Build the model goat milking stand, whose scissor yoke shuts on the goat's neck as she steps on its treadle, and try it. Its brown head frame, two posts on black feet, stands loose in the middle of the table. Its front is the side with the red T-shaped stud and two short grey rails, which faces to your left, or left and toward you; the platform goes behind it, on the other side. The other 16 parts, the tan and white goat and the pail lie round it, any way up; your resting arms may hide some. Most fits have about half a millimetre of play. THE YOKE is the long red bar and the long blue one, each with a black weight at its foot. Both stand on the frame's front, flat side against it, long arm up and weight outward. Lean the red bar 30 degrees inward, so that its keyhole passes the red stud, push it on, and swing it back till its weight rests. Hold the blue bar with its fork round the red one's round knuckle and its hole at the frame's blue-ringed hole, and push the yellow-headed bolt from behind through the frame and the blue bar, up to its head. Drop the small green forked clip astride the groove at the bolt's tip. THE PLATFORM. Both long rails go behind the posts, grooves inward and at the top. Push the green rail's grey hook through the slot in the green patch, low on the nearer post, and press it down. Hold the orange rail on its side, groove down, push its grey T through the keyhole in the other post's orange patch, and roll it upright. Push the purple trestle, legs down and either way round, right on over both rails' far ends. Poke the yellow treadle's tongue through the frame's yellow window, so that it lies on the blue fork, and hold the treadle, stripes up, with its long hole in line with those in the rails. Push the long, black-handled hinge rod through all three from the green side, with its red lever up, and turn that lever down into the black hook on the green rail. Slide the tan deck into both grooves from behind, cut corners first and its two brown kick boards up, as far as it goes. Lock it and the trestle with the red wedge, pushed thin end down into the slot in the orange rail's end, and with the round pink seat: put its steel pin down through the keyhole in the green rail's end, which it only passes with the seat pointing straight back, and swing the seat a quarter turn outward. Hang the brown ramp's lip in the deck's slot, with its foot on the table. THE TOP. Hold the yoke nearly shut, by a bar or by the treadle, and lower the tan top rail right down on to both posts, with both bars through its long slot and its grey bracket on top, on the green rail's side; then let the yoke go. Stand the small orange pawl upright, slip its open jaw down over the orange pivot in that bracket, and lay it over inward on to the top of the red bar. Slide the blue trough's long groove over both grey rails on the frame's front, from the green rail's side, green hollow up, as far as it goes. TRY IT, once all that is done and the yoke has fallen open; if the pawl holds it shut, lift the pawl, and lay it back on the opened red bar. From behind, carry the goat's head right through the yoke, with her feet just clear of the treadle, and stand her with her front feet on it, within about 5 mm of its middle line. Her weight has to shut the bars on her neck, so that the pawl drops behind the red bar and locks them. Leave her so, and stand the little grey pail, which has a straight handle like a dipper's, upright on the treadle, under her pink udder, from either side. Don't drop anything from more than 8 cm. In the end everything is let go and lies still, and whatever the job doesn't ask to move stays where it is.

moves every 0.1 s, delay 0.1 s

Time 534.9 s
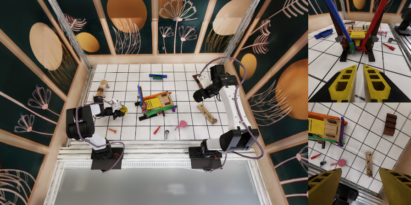C560 R572686362490593535592495540079 L454719360590536523526496404011

R534499487511547506500 L530469454446505520506
R527500494510536504500 L534479447446502527508
R522501499508526502500 L529485447449498533505
R515502507506515499500 L522489449457492539507
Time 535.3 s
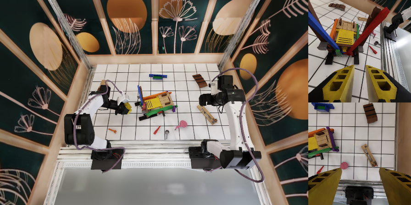C560 R579685352499590544600501500079 L464707353581558499521469407021

R511502511505507497500 L518490453464488544505
R508501514504504497500 L515489457475482546507
R508501515504503496500 L512488461484477548505
R508500515504503496500 L512488468495471544506
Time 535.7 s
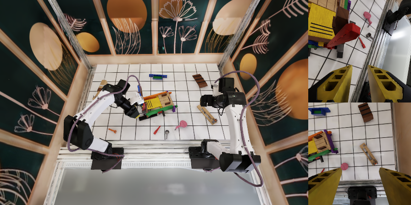C560 R580686350501589545600502494079 L476701340553583483538459417030

R508500515504503496500 L513486476505467539500
R508500515504503496500 L524489486515462528500
R507501513504503497500 L535492494522459518500
R505501511502502498500 L545517501520465508500
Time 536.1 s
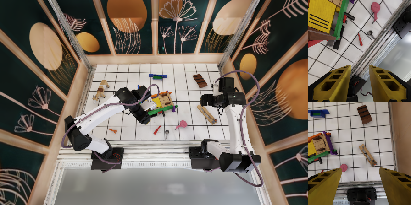C560 R581686352503588547600501492079 L487694329528596500563481424035

R503501507 L553539509518471501500
R501501505 L547562518512481498500
L538577522508489499500
L524577522505494499500
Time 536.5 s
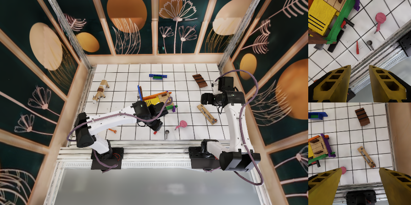C560 R582686354505588548600499491079 L500702326523596517576493436035

L517571520505497499500
L504557515503497502500
L494548511502498505500
L493531509502498505500
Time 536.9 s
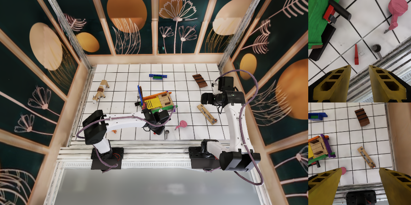C560 R582686354505587548600499491079 L503726328520596518578495438035

L493521508502498504500
L496514507502499504500
L494513506502499504500
L493513505502499505500
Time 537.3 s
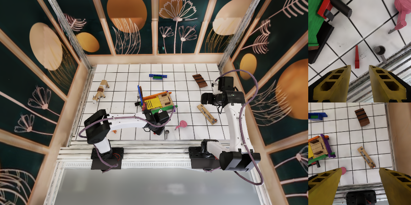C560 R582686354505588548600499491079 L503729329520596518579495439035

L492513505502499505500
L493512504501499505500
L494508503501499503500
L497503502
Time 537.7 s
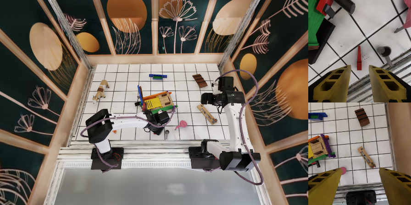C560 R582686354505588548600499491079 L502732330517597519580498440035

hold
hold
hold
hold
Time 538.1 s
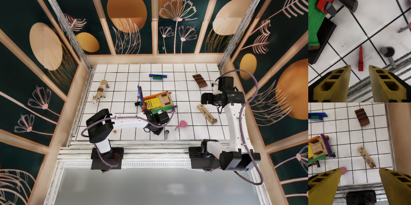C560 R582686354505588548600499491079 L501733331516597520580500440035

L506502504
L512504509500501498500
L513508510
L514508509501501497500
L514506506501501497500
L513507505501501497500
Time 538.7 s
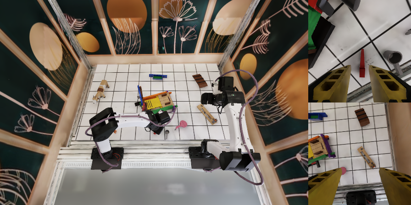C560 R582686354505588548600499491079 L501736333514597520580501440035

L510507504
L508507503
L506507502
L504508502
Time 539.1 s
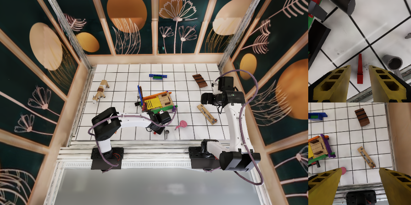C560 R582686354505588548600499491079 L504739334516596521580499440035

L501509501499501501500
L499509500
L499507499
L500505499
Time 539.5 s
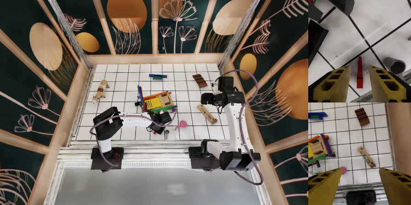C560 R582686354505588548600499491079 L504740334516596521580499440035

L500504499
L500503498
L500503498
L500503498
L500503498
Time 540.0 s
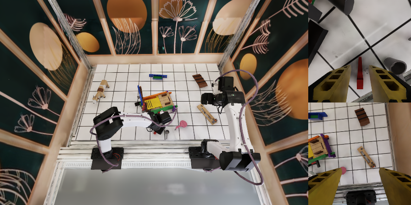C560 R582686354505588548600499491079 L504741334516596521580500440035

L500502498
hold
hold
hold
L500500499499500500465
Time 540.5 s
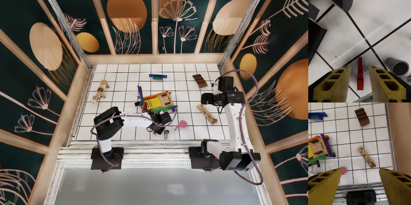C560 R582686354505588548600499491079 L504741334516597521580500440035

L500500499499500500465
L501500499499500500488
L500500499499500500492
L500500499499500500492
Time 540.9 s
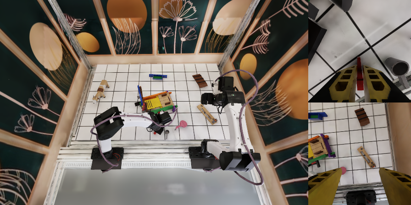C560 R582686354505588548600499491079 L504742334516597520580500440009

L500500499499500500492
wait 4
L496495498499500502492
L492490496498500504492
L497479499499500501492
L503468502501500499492
L507469504502500497492
L507473505503500496492
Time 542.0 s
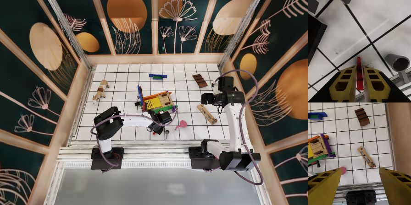C560 R582686354505588548600499491079 L503740333513598518580500439009

L503478503503500497492
L502480502502500497492
L503480503503500496492
L504480503503500496492
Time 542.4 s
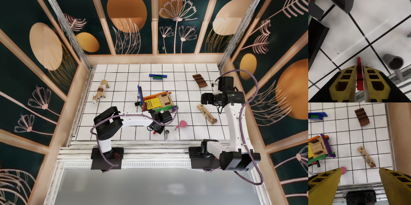C560 R582686354505588548600499491079 L504739333513598518580501439009

L505482504503500496492
L503489503502500498492
L501497502
L498501501
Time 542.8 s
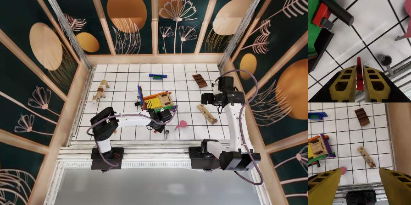C560 R582686354505588548600499491079 L505734334517597519579498439009

hold
hold
hold
L496488497497497502492
L493476493493494503492
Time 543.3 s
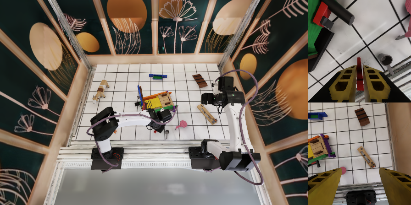C560 R582686354505588548600499491079 L505733334516597519579499439009

L505453499487485496492
L516436503482477488492
L525427511477470479492
L527428514473466475492
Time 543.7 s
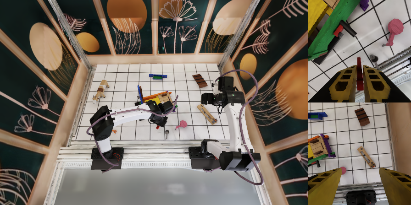C560 R582686354505588548600499491079 L509717338522597514586488450009

R501500499500500499500 L524437516470465473492
R502500498499499498500 L524444518468466472492
R495492502500492493500 L522452522465468471492
R488484507500484489500 L521455525464471470492
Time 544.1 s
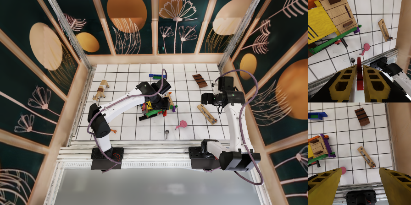C560 R582686354506588548600499491079 L516692348547588508588454487009

R473470515502473483486 L518458530463474469492
R462463520503466478486 L516457533464476467492
R453460520505463477479 L512456537465480465492
R450461517506463476485 L509453542466482462492
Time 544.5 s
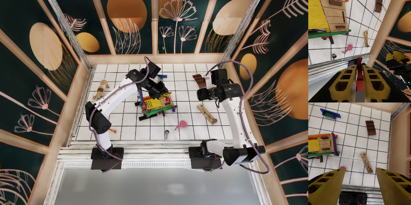C560 R571675361503585553597485519062 L516677360569572503568433530009

R448464512507464476478 L500459541468486463492
R446466509509465477485 L493466539470489465492
R443469505510466478487 L491483528476494473492
R441471502511467478493 L490497519482497481492
